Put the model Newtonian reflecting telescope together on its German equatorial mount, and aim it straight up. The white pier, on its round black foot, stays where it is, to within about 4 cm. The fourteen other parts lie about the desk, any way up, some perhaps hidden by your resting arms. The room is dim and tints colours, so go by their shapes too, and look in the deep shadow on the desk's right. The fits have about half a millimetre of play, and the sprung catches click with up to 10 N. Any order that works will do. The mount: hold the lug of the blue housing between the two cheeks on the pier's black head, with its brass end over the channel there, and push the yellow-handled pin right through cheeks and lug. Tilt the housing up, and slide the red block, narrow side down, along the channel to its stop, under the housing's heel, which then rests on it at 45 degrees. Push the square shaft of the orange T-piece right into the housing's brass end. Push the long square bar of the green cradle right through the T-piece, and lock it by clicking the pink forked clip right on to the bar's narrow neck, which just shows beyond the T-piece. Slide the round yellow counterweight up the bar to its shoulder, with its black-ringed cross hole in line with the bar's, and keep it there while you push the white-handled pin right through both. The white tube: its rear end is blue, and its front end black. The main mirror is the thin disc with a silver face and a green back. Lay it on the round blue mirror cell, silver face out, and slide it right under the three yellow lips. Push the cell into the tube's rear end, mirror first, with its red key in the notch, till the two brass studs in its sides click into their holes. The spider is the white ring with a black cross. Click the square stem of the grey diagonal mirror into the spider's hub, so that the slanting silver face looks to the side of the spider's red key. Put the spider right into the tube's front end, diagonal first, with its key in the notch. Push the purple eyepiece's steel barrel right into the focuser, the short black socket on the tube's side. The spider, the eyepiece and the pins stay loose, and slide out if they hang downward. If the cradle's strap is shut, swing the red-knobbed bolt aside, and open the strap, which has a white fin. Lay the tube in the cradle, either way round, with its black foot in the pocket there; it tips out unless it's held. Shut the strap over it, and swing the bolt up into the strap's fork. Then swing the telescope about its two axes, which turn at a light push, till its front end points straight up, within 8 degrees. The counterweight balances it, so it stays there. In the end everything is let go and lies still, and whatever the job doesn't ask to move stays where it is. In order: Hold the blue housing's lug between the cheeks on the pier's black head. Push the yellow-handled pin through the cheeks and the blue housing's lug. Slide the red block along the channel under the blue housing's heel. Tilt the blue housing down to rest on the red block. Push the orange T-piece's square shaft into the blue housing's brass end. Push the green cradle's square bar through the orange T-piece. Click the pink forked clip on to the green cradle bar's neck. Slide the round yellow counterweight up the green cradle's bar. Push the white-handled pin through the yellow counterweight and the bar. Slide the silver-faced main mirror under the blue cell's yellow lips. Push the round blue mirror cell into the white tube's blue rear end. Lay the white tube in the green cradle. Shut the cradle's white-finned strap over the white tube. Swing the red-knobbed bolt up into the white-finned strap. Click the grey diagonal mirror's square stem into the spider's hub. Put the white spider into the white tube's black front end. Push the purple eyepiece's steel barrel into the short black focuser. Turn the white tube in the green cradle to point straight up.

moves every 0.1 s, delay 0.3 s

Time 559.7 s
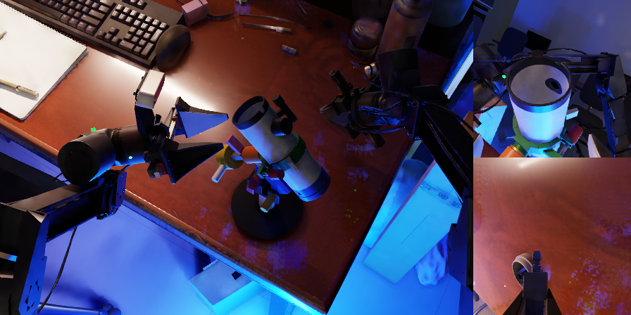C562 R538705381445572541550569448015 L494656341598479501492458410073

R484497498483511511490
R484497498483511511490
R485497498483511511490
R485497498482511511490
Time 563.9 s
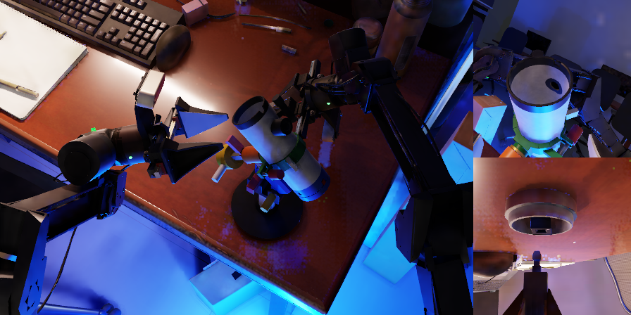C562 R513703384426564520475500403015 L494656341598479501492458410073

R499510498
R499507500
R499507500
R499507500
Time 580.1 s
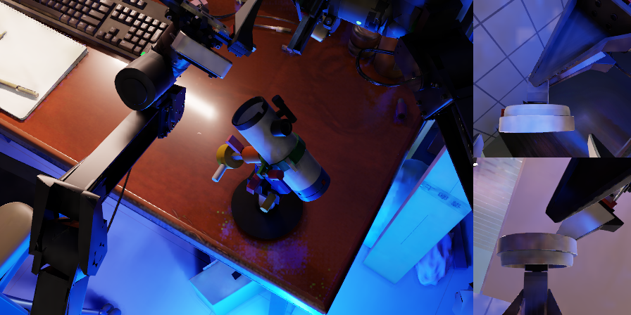C562 R507602368414496552452541423015 L503610373564425517577563487073

hold
hold
hold
hold
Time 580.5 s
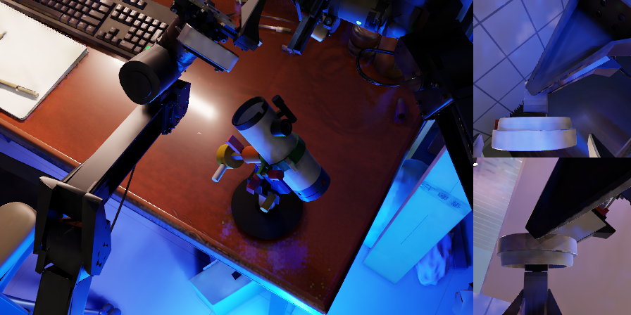C562 R507602368414496552452541423015 L504609374564425517577563487073

L500498500500499500460
L501497500500499500460
L501498499500500500460
L501498498500500500460
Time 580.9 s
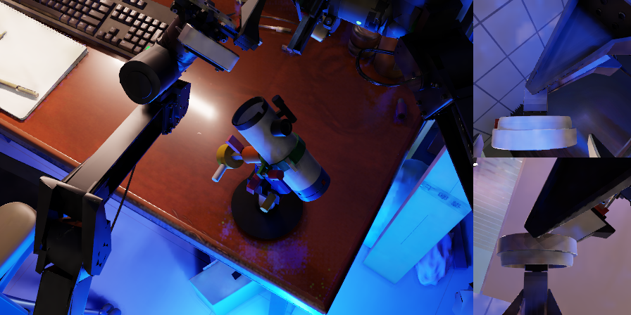C562 R507602368414496552452541423015 L504609374564425518577563488059

L500498498500500500460
L500498498500501500460
L500498498
L500498498
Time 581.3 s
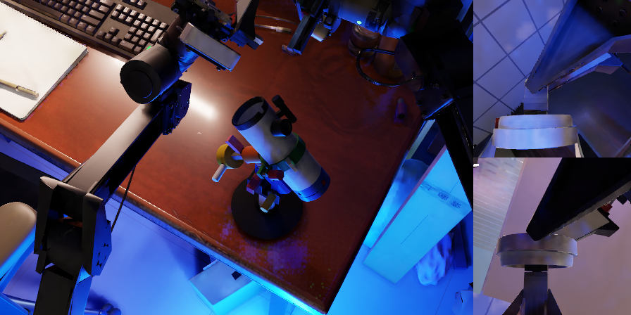C562 R508602369415496552451541423015 L504609374563425519577562488055

L500497498
L501498498
L501499498
L500499498
L500499498
L500499498
L500499498
R499500499500499500519 L500499498
R500500499500499500519 L500499498
R500500500500500500515 L501499498
R501501502 L500498498
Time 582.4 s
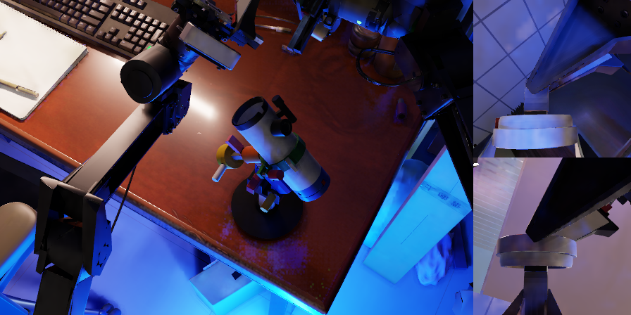C562 R507602369415496552451542423016 L504608374563425518577562487055

R501501502 L499498499
R501501502 L499498499
R501500503 L500497498
R501500503 L500497498
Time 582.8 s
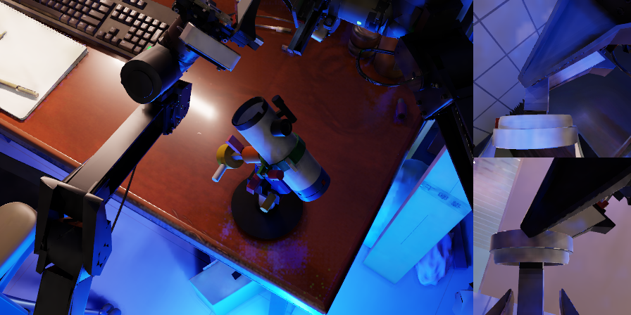C562 R507602368414496550453542422033 L504609374564425518577563487055

R501501503 L499497498
R501502503 L499497498
R501502504 L499498498
R502502504 L499497498
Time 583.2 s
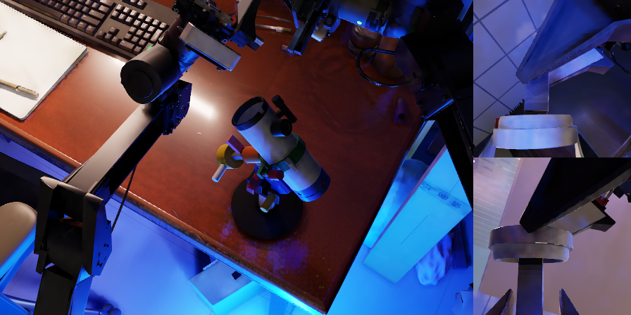C562 R507602368414495550453542423033 L504609374564425518577563487055

R501502503 L499496498
R501502504 L500496498
R501503504 L500496498
R501502504 L499497498
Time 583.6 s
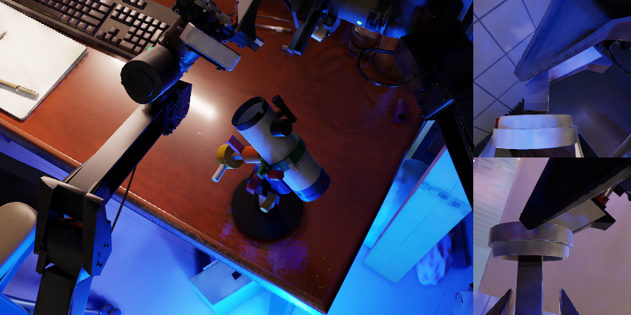C562 R507601368414495550453542423033 L504609374564425518577563486055

R502503504 L499497499
R501503504 L500498499
R507503501 L499497498
R514503498501502500500 L498497499
R521501493 L499497499
R525499490 L499497498
R528507492504503497500 L499497498
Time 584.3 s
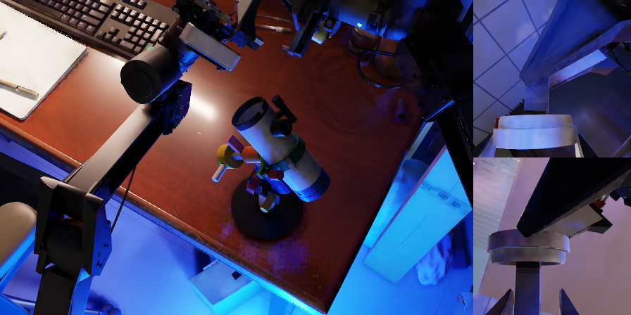C562 R508603367414496550453541422033 L504609374564425518577563487055

R530515495506506494500 L500497498
R526524502509509490500 L499498497502498504490
R522528507511511487500 L498500496503496508490
R521530511512512484500 L497501494505494514490
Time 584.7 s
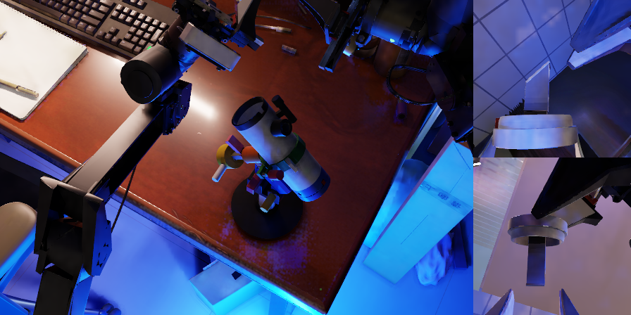C562 R519605362415497553451545425033 L504609374564425518577563486055

R522531512512512483500 L496502494507492517490
R521531512511511483500 L496504494508493519490
R521532512510510482500 L497506493508494520490
R521532511509509481500 L497508493507494520490
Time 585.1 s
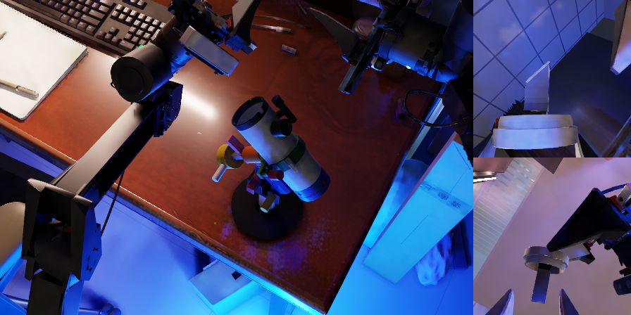C562 R525615363421504562452560435033 L504610373572433519569572492055

R521532510509509480500 L497508493508495520490
R520532510508508480500 L497508492508495520490
R521532511508508479500 L497510492508495520490
R521533511507507479500 L497511492509495520490
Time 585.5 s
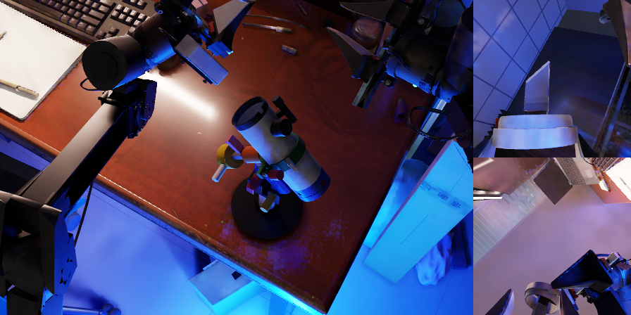C562 R533627366431514571463577449033 L503612370587454518546588505055

R521532510507506479500 L497512492509494520490
R521532509506505478500 L497514492508494520490
R521531509505505478500 L496514492508494520490
R520532509504504478500 L496515493508495521490
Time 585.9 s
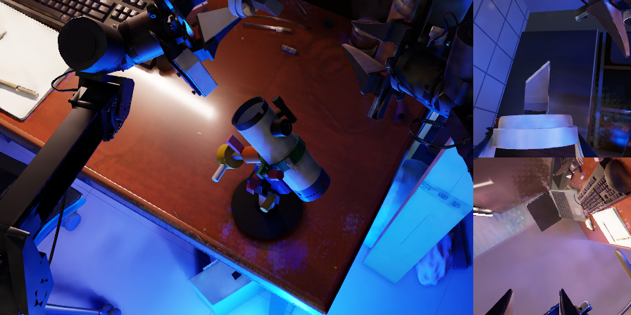C562 R539639369441524577480588457033 L501616366595475520522596516055

R520533509503503477500 L495515494508496521490
R520535510502502477500 L495514493508496521490
R521536510502502477500 L493513492508496520490
R521536509501501477500 L493512490508496520490
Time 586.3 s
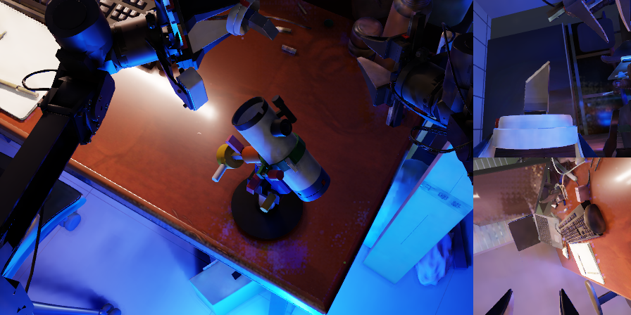C562 R546648371452534581502593462033 L500621363597497525496597525055

R521535508501500476500 L492512488508496520490
R520534508500500476500 L491512487508495521490
R520534508500499477500 L491511485508495521490
R521534508499498477500 L492510485508497520490
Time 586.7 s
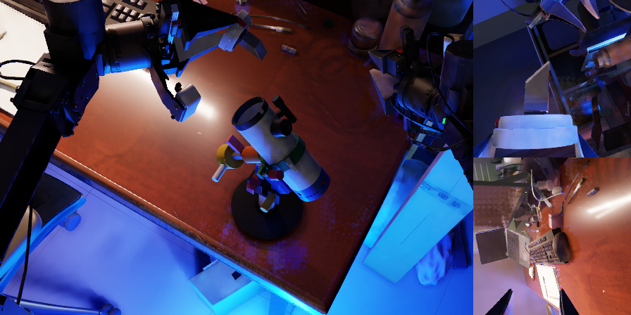C562 R551658373461543581524590464033 L497625361594516531474591531055

R520534507498498477500 L491510485508498520490
R521533507497498477500 L493510487507499518490
R521531507498497477500 L495509488505500516490
R520531507497496477500 L501508491504500510490
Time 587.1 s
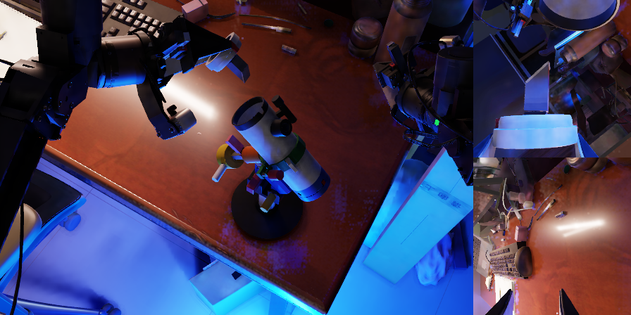C562 R558671376473554580551578464033 L493630355583539540447576537055

R520531507496496477500 L505509493503501505490
R520531506496495478500 L505505497
R521530506495495478500 L502499500
R521529506495494478500 L501496501
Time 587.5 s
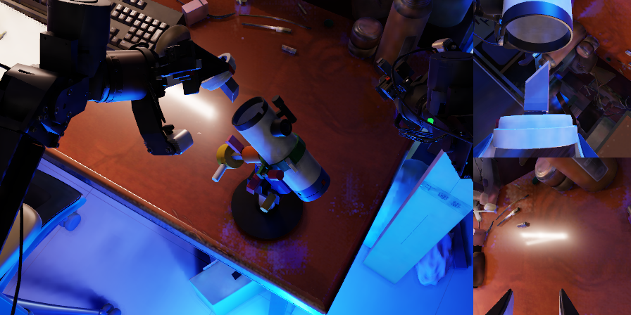C562 R563680378483562577569563464033 L492633352577549542436566539055

R521529506494494478500 L501495501
R520530505494493479500 L502496501
R520530505493493479500 L502496500
R520529505493493480500 L502496501
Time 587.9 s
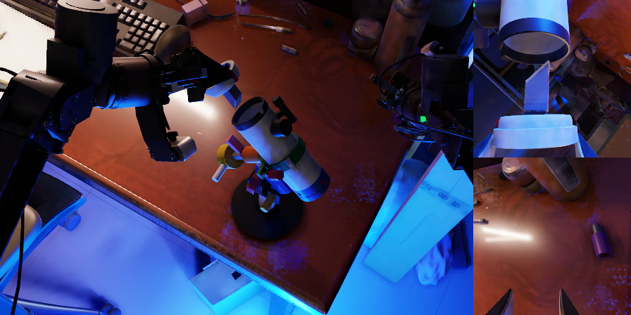C562 R569691380495570571587538468033 L493635351576550542436565540055

R518526504493494483500 L501496501
R515521502494495486500 L501496501
R513517502495496489500 L502496501
R512514502496497490500 L502496500
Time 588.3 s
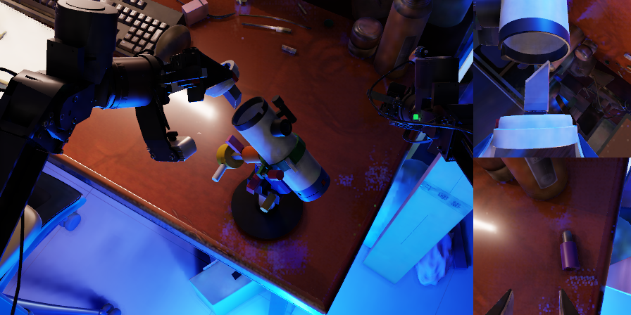C562 R574700382503575566595519474033 L493635351576550542436565540055

R511513501496498492500 L502496501
R510512500496498493500 L502496501
R508511501497499495500 L501496501
R508511502498500496500 L501497501
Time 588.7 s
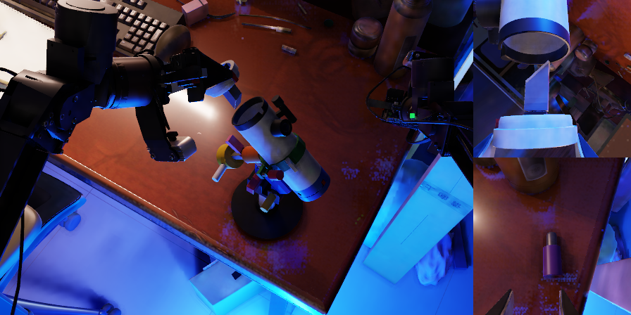C562 R577705383509578562598505480033 L493635351576550542436565540055

R507511503498500496500 L502497501
R507509503498501497500 L502497501
R506506502 L501497501
R506505500 L501497501
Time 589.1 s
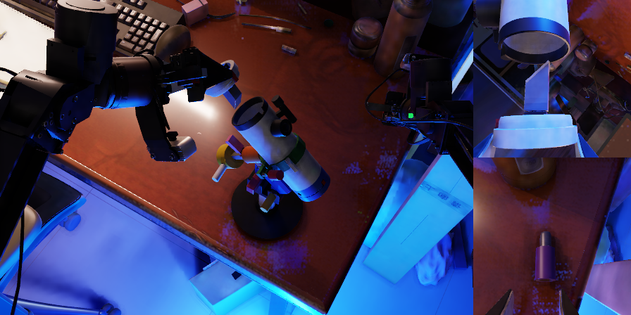C562 R578708384510579560598502481033 L493635351576550542436565540055

R506505499 L502497501
R506505498 L502496500
R506505498 L502496500
R505505498 L501497501
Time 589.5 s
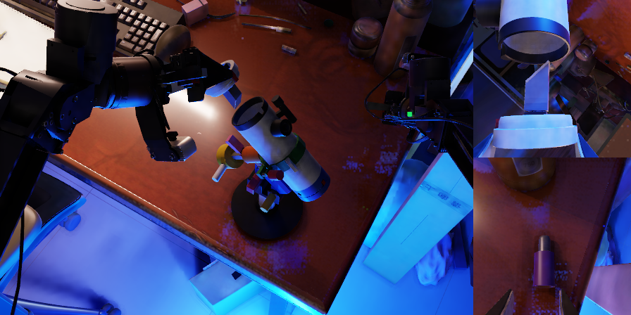C562 R578709385510579560598501482033 L493635351576550542436565540055

R505504498 L501497501
R505505498 L502497501
R505505498 L502497500
R505504498 L502496500
R505504498 L501496501
R505504498 L501496501
R505505498 L502496501
R505505498 L502496501
R504504499 L501496501
R504504499 L502497501
R504504499 L502497500
R504503499 L502497501
R504503499 L501497501
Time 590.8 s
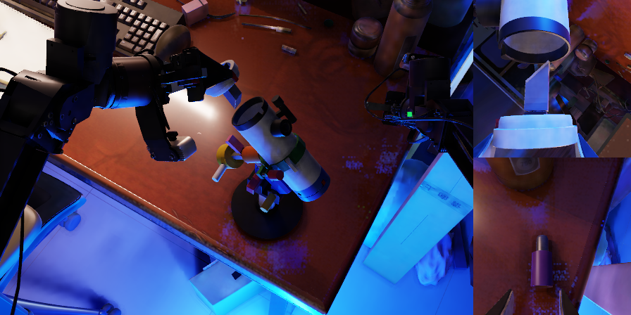C562 R579709385511579560598501481033 L493635351576550542436565540055

R503502499 L501497501
R502502499 L502497501
R502502499 L502497500
R502502499 L502497500
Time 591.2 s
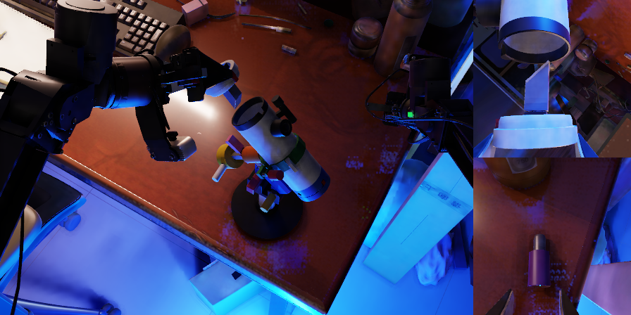C562 R579710385512579560598500481033 L493635351576550542436565540055

R502502499 L501497501
R502502499 L501497501
R502502499 L502496501
L502496501
L502497501
L501497501
L502497501
L502497500
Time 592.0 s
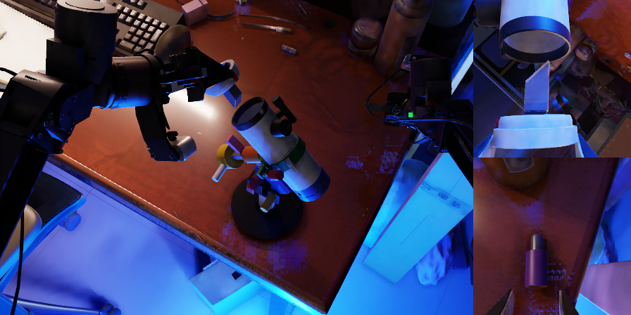C562 R580710384512580559598500480033 L493634351576549542436565540055

R499504503500499500500 L505502498
R499507505500498501500 L508506497
R499508508 L511508496503501498490
R498505510501497502500 L511506496503500498490
R498504510 L510504496503500498490
R498503508 L509503497503500498490
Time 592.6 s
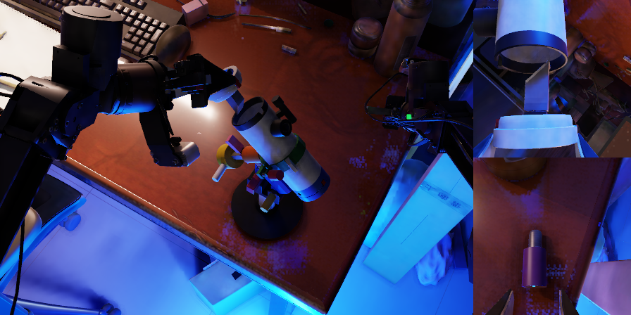C562 R580713385511581558598499482033 L495638349576550541436565540055

R498502507 L507502498503500498490
R498501507 L506500499502500498490
R499502508 L505499500
R499502508 L504499500
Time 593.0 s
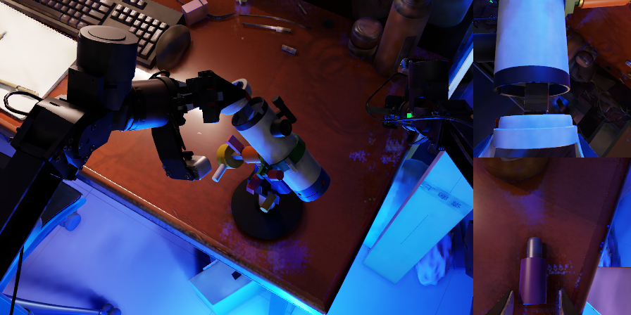C562 R580716387510581558599500483033 L497642347576549543436565541055

R499502507 L505500499
R498501507 L506500499
R498499506 L505498499
R498497504 L502497501
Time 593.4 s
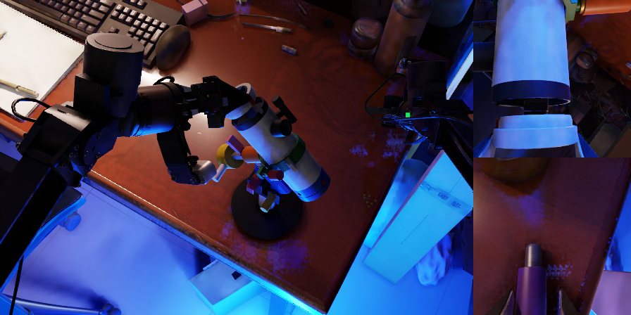C562 R581718389510581558599500483033 L498643347576548543436565541055

R498496503 L501496501
R498496503 L502496501
R498496503 L502496500
R498496503 L502496501
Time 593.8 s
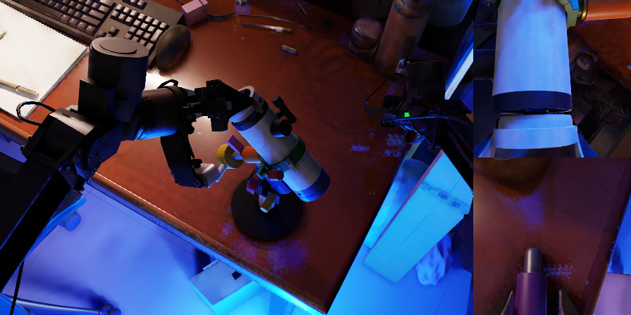C562 R581719389510581558599500483033 L499644346576548543436565541055

R499497503 L501496501
R499497503 L501496501
R499497502 L502496501
R499497502 L502496501
R499498502 L502496501
R499498502 L502496501
R499498502 L502496501
R499498502 L501497500
R499497502 L501498500
R499497502
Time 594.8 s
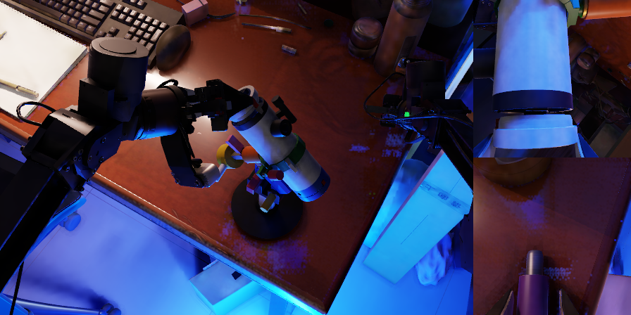C562 R580719390510581558599500483033 L499643347577548543436565541055

R499498501
hold
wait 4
R500499501501500500466 L500500498499501500490
R500499502501500500466 L500501497498502501490
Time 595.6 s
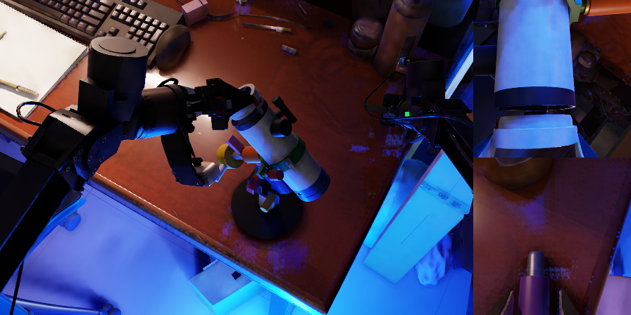C562 R580718390509581559599501483033 L499643347577547543437565542055

R500499501500500500481 L501503497
R500499500500500500482 L502506498
R500500500500500500482 L501507500
L500506500
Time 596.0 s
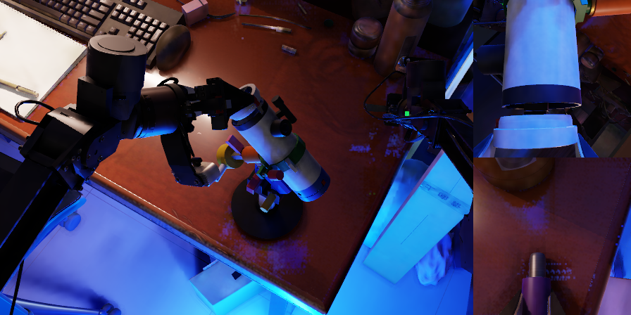C562 R580718390509580559599501484019 L500642346578547542438566542055

L500506500
L500506500
L500506500
L500506500
L500505500
L499503500
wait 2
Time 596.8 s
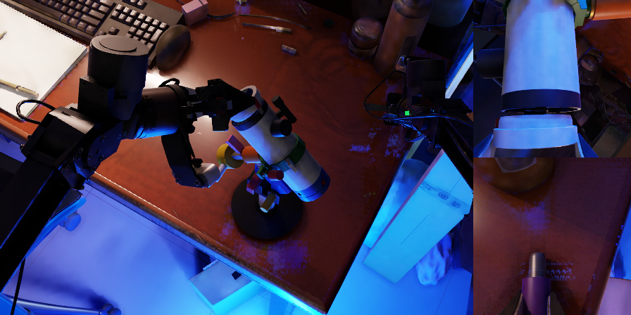C562 R580718390509580559599501484018 L500643346578548541437565542055

hold
L499502501500499500490
L499503502500498500490
L500501502
L500498501
L500499500
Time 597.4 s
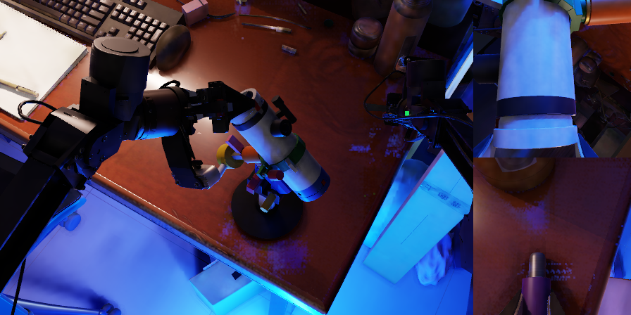C562 R580718390509580559599501484018 L500644346577549541437565541055

L500500500
L501500500
L500500501
hold
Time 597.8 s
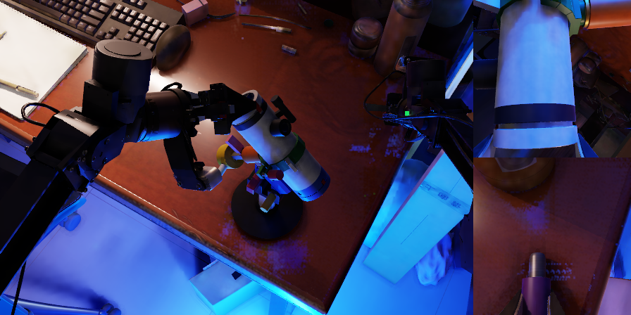C562 R580718390509580559599501484018 L501645345577549541437566542055

hold
hold
hold
hold
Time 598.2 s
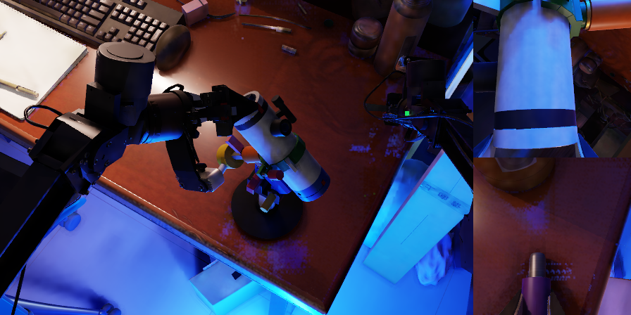C562 R580718390509580559599501484018 L501645345577548541437565542055

hold
hold
L500500500500500500517
L501500500500500500517
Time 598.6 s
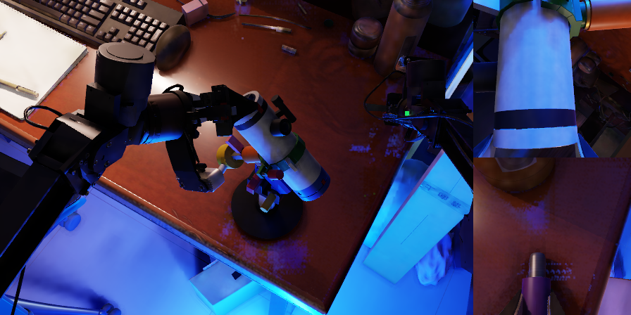C562 R580718390509580559599501484018 L501645346577548542437565541055

L501500500500500500514
hold
hold
hold
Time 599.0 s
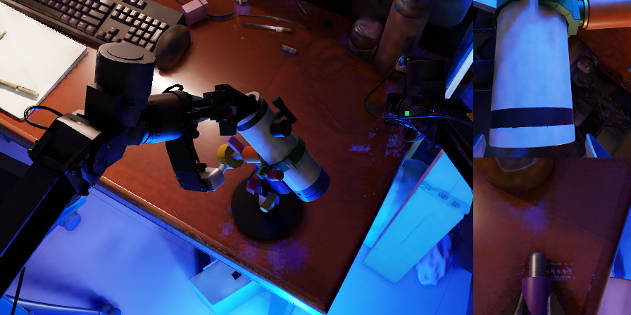C562 R580718390509580559599501484019 L501645346576549543436565541071

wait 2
R501495500 L497496498
R501490500 L493493497
R499476496500499499490 L487487494
R497463493501497497490 L481483494
R496465494501496497490 L484486494
R492469489501493494490 L489493495496500498500
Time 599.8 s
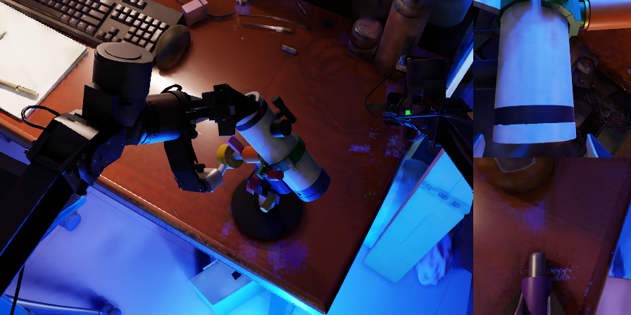C562 R580716390509581558599500484019 L499643345577548542436566540071

R489472481500490491490 L492497496491499496500
R489474482501490491490 L493497497490498495500
R488473482501489491490 L497500497487498494500
R489473479501488489490 L499505498485497493500
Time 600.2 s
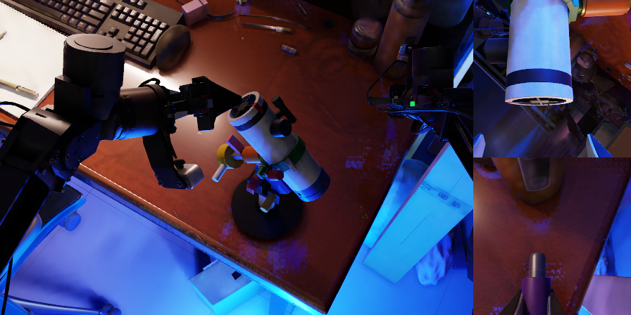C562 R578705387509579561599496491019 L494639344577548542437567539071

R490476483501490491490 L499506498487498494500
R490475483501490491490 L499505499487498494500
R490475480500489490490 L500506499485497493500
R490477482500490491490 L500505499487498494500
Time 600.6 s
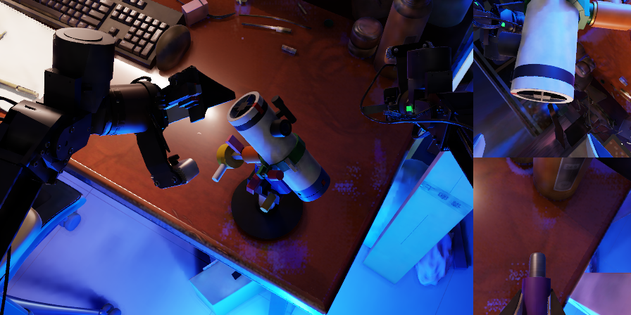C562 R572693380508577564598484507019 L492639343579548537442577525071

R489476482500490491490 L500504499487498494500
R489475479500489489490 L500505499485498494500
R490476482500490490490 L500504498487498494500
R490475483501490490490 L500504498487498494500
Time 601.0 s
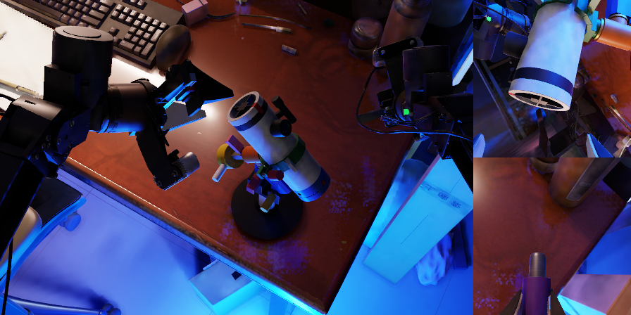C562 R568685374508575565594473519019 L492641344581548533446584510071

R489473481500490490490 L500504498486497494500
R489473482501490491490 L500505499486498495500
R488473482501490491490 L500505499486498494500
R488472480500490489490 L500505499485498493500
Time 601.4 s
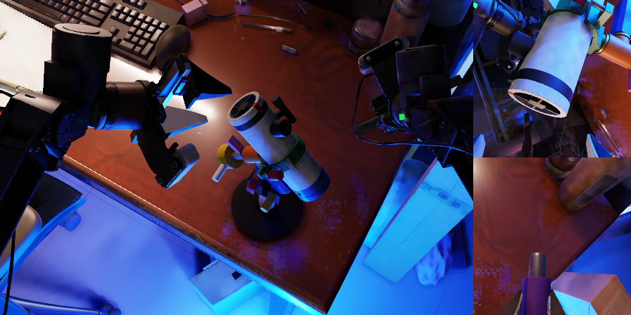C562 R563675367508574567587462532019 L492642344583547528452588494071

R488473482500491490490 L500504498487498494500
R488474482501490490490 L500505499486497494500
R487474480501489489490 L500506499484497493500
R488478483501490491490 L500506499486498494500
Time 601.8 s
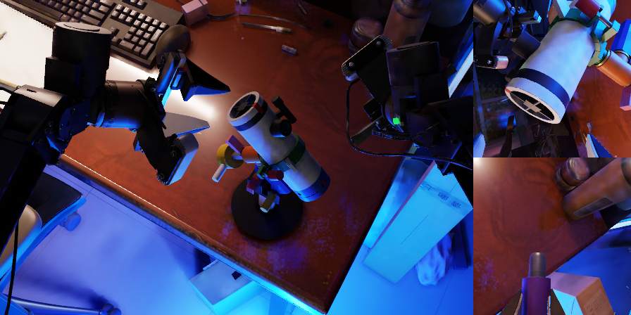C562 R557665361507572569577452543019 L492643344585546524458588479071

R487477483501490491490 L500505499486498494500
R485476481501489489490 L500505499485497493500
R487480483501491491490 L500505500487498494500
R488481483502490490490 L500505500486498494500
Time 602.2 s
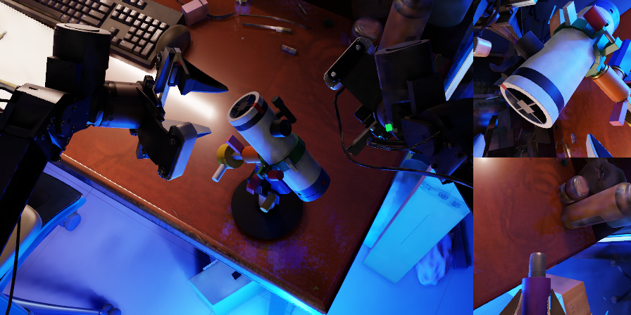C562 R551657356505571570564444552019 L492645344587544520465586463071

R486481482502488488490 L500505500483497492500
R483479480502485486490 L499506500481496491500
R484481481502485486490 L499507500480496491500
R486486482502486485490 L498507500480496491500
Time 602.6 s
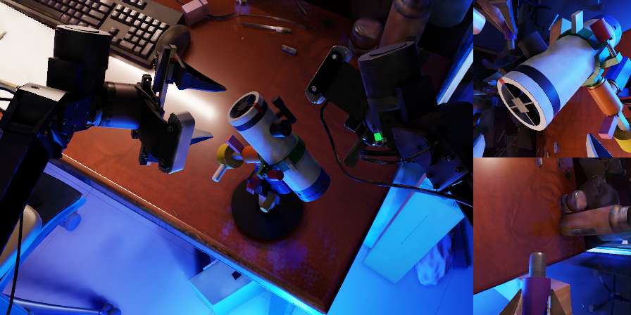C562 R544649349503569572548436560019 L492647344590541516473580446071

R487487483502486485490 L498506501480496491500
R489488484503486485490 L498506501480496490500
R489490485503485485490 L498506501481497490500
R489492486503485485490 L498505501481497491500
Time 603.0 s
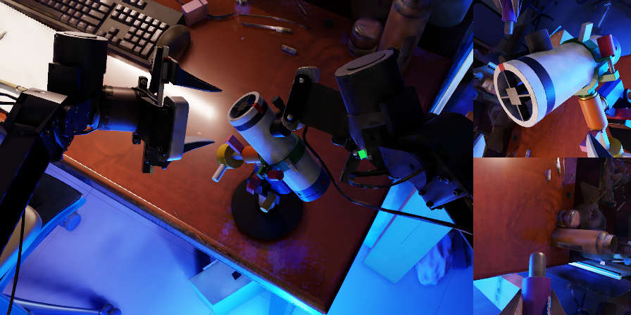C562 R537643343500567574523428565019 L491649344592536512484566427071

R490493487502486485490 L499504500481498491500
R490493487503486485490 L499506500480498491500
R490494487503486485490 L499506500480498491500
R489495487503486485490 L501504499480499491500
